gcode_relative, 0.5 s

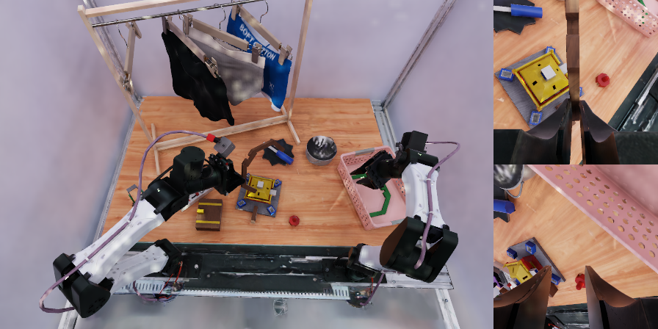R 275 -320 152, 44 24 -86, -64 -59 -49, 31. L 211 71 248, 51 -77 -38, -70 -63 34, 8. Camera -165 40 956, 51 2 -86, 2 -100 -1

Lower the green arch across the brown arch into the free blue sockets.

T1 G91 G1 X-14.9 Y-55.6 Z-32.1 A-10.1 B4.7 C6.0 S29.6
T2 G91 G1 X3.6 Y13.5 Z-6.4 A12.2 B-1.1 C-4.6 S0.0
